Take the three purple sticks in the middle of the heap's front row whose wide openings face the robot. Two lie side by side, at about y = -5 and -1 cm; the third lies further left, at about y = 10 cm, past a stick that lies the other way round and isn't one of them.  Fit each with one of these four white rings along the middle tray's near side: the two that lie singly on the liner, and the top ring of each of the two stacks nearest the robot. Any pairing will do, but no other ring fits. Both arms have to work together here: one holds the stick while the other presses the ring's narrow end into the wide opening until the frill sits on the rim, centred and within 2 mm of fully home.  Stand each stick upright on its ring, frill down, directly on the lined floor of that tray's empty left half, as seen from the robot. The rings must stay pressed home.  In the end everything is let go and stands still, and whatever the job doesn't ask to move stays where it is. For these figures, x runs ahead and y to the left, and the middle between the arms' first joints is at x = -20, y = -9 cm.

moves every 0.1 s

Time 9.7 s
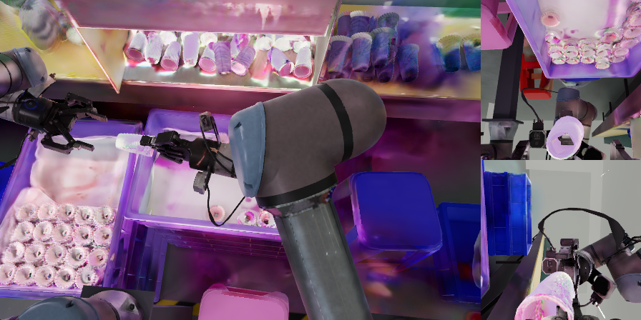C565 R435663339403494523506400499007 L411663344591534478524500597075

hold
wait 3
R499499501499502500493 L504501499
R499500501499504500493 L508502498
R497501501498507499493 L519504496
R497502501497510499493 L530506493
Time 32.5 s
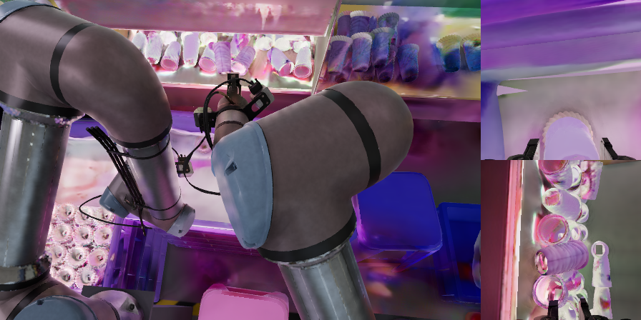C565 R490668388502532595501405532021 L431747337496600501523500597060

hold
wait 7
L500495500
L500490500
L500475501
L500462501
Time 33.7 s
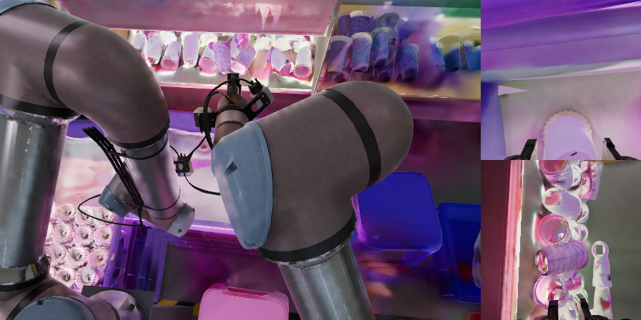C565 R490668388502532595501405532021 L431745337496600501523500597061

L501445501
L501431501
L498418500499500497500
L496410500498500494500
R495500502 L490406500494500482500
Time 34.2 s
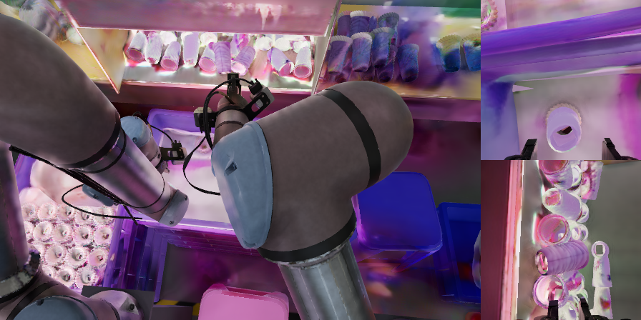C565 R490668388502532595501405532021 L431724337498600501523500597061

R490501504500502500500 L484405501490500472500
R475503510499505500500 L477405504487500458513
R461505514499508500500 L471403508486500448513
R450506516499510500500 L467402511486500441513
R442506516500511500500 L465401514487499438513
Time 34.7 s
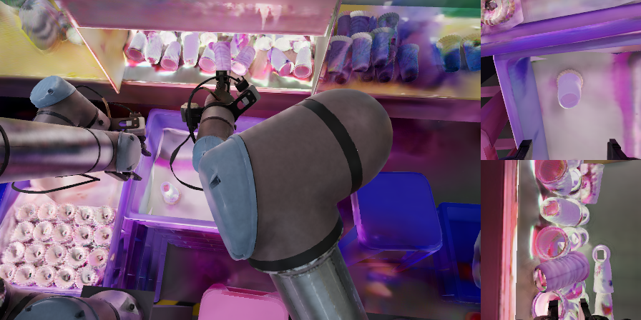C565 R482669391507533594503406533021 L425697338539591485525505597072

R448504513500509500500 L464405515489498439505
R456503510500508500500 L464408517490497441500
R470502506500505500500 L467419516491496448500
R482502504500503500500 L470428516491495453500
R490502502 L476444513493496464500
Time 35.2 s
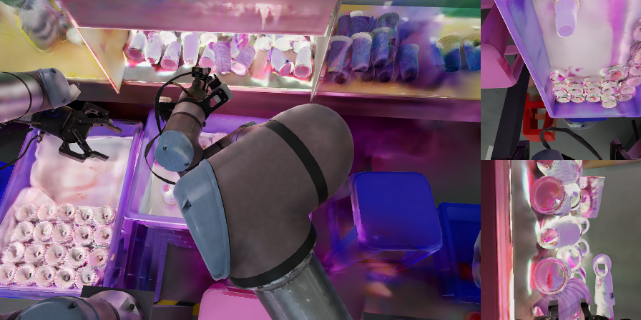C565 R470670394514533593505406532021 L415672342582552477526502597074

R495502501 L481457510495496473500
R497501500 L487472507497497483500
R498501500 L492484504498498490500
L496491502499499495500
L498496501
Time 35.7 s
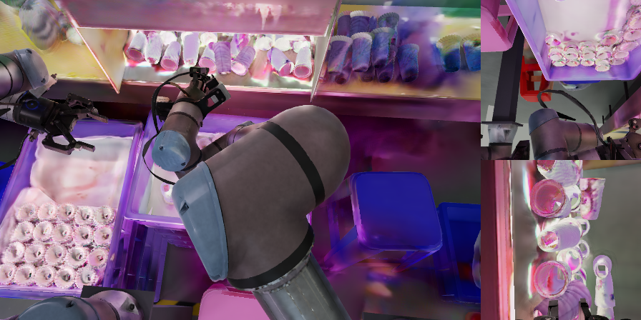C565 R469670394515533593505405532021 L412664344591535478523501597074

L499498501
hold
hold
hold
hold
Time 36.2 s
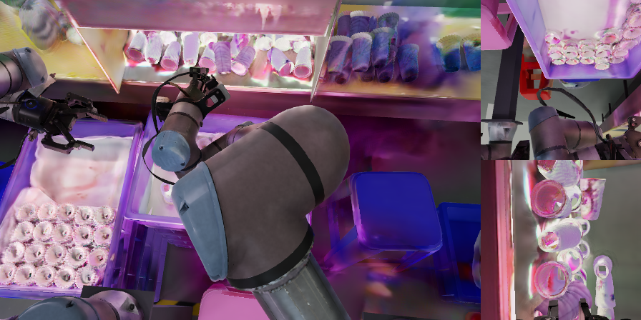C565 R469670394515533593505406532021 L411663344591534478523501597074

hold
R500501503
R499502507501501500500
R498505517502503500500
R497508526502505499500
R497510534503507499500
R497512539503507499500
R499512538503506499500
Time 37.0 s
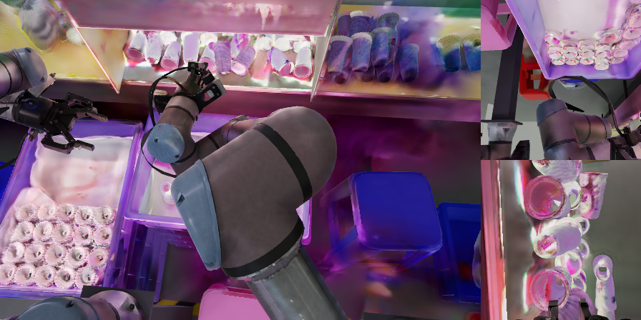C565 R468673402519530593506405530021 L411663344591534478523501597074

R501511537502505500500
R503510532501503500500
R505509529
R505508525
R505507523
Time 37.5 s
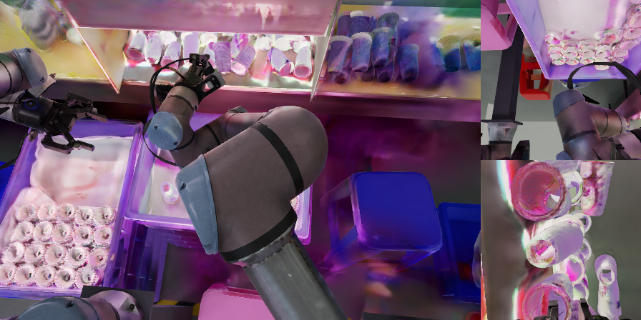C565 R469675411522529593507404528021 L411663344591534478523501597074

R504506518
R504504514
R503503509500501500478
R502502505500501500478
R501501503500500500478
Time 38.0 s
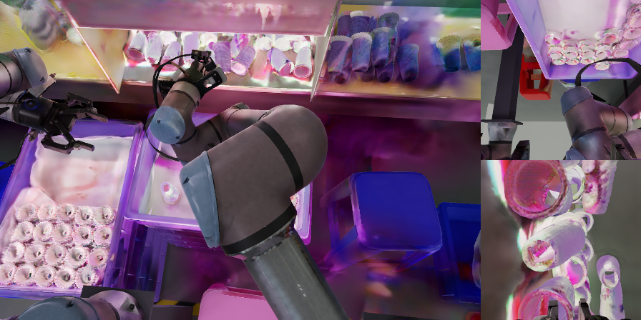C565 R469677415523529593507404528016 L411663344591534478523501597074

R501501502
R501500501500500500488
R501501501500500500493
R501501500500500499493
R500501500500500499493
hold
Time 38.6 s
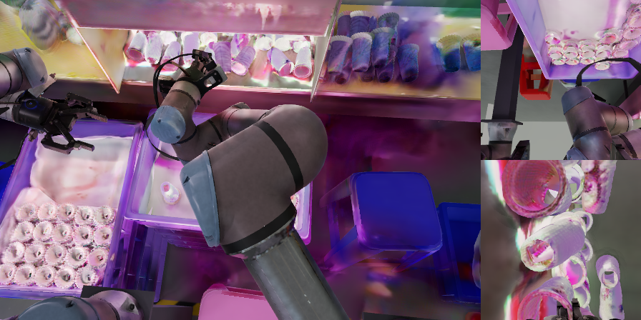C565 R470676415523529593507404528006 L411663344591534478523501597074

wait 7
R500500498
R499500496
R498499491
R497499486
R495498481
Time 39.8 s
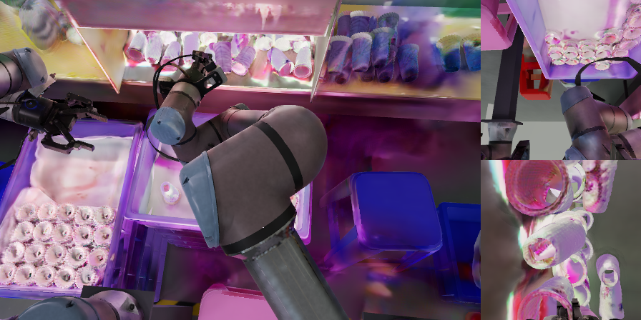C565 R470677414523529593506404528006 L411663344591534478523501597074

R493497477
R493497474
R492496471
R492496469
R492496467
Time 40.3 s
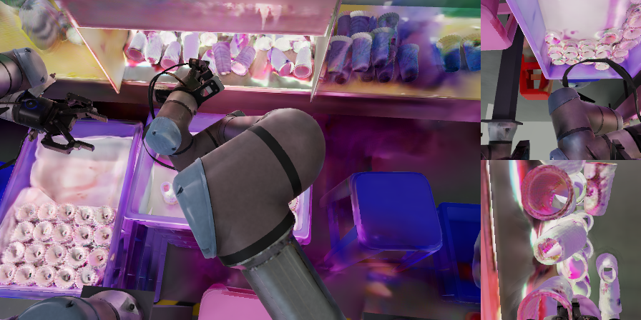C565 R468676407523529593506404528006 L411663344591534478523501597074

R491492462
R491488458
R486483450501494502494
R483479443502489503494
R474478437505475505494
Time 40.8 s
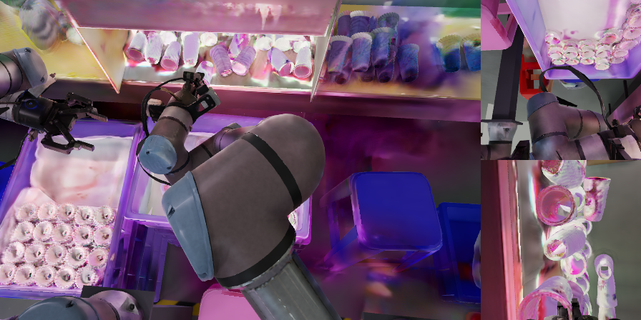C565 R465673394519529594506404528005 L411663344591534478523501597074

R467480433508462507494
R460481428512449508494
R455480424514440509494
R454479421516435509494
R452478418517433509494
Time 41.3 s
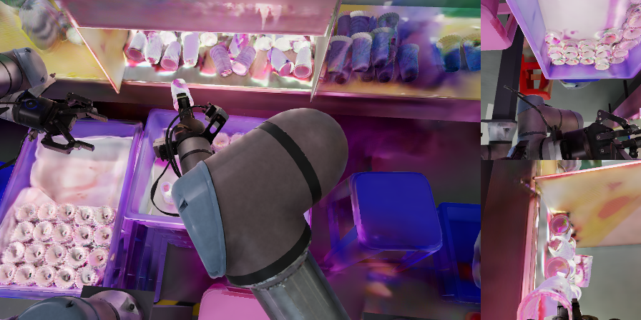C565 R453670374467519592502402520005 L411663344591534478523501597074

R453478416518432510494
R453480414518432510494
R458485415517434509494
R462488417516436508494
R472492431513447506494
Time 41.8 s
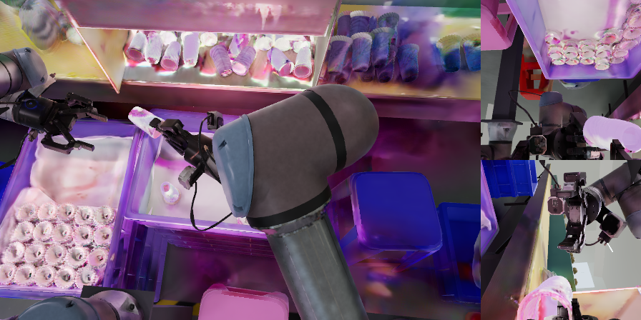C565 R438664350414499551504400504005 L411663344591534478523501597074

R481495446510459504494
R490498464507473503494
R495499478504484502494
R497499488502492501494
R498499494501496500494
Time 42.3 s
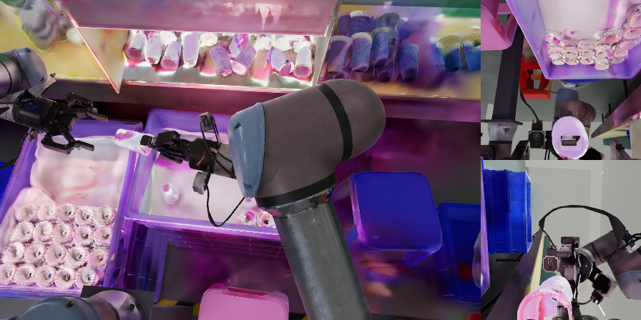C565 R435663339403494524506400499005 L411663344591534478523501597074

R499498497
R499498499
hold
R500498500
R500498501
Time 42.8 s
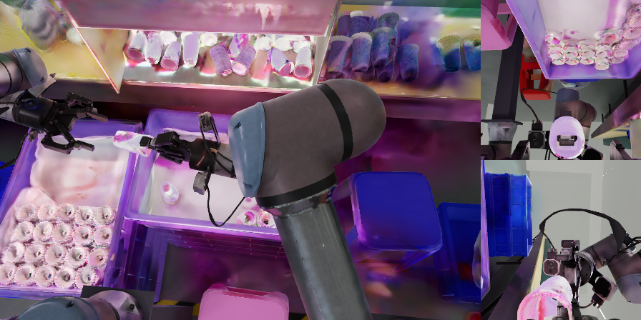C565 R434663338403494523506400499005 L411663344591534478523501597074

hold
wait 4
L503501499
R500501499500501501494 L507502498
R500502499 L519504496
R500503498500502501494 L529506493
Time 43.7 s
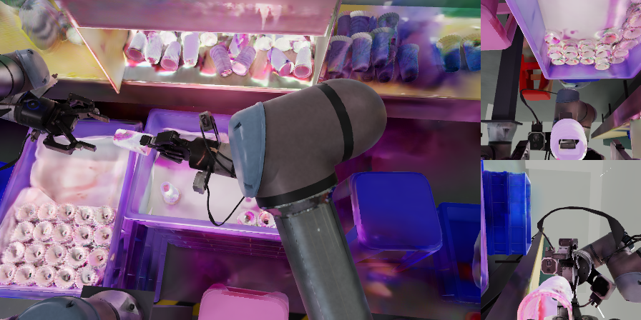C565 R435663339403493524507400498005 L413664344591534478523500597074

R500504497 L539508491
R500504497499502500494 L545510489
R500504497 L544509489
R500503498 L541509489
R500503498 L532506491
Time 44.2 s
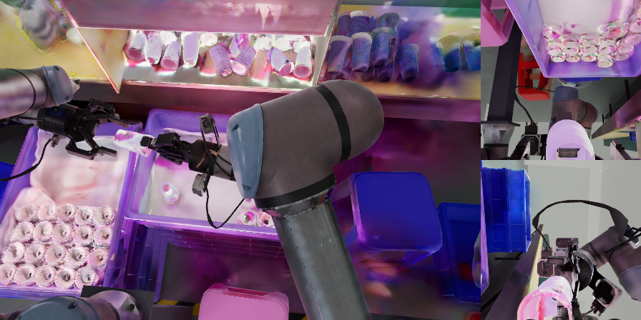C565 R435663339404493526507400499005 L425666341591534478523500597074

R499502498 L524505493
R499502499 L515503495500500499460
L509502497500500499460
L505501498500500499460
L502500499
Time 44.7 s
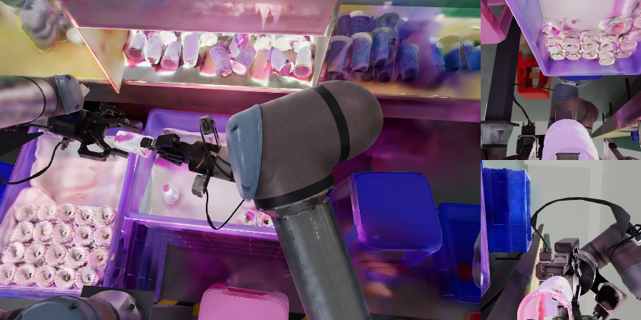C565 R435664338404493526507400499005 L430667340592534478523500597057

L501500499500500500460
L501500499500500500460
L501500499500500500460
L500500500500500500460
L500500500500500500460
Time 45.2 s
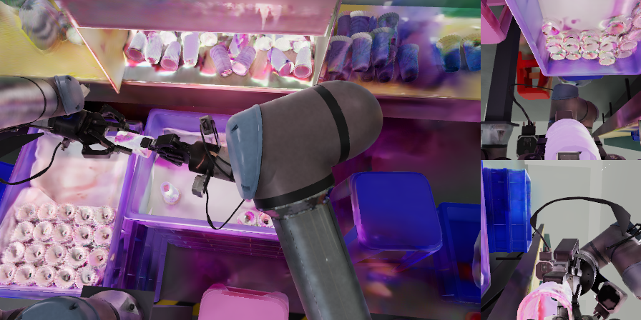C565 R435664338404493526507400499005 L430668340592534478523500597042

hold
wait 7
R500499500500500500514
R500499500500500500513
R500499500500500500513
R500499500500500500513
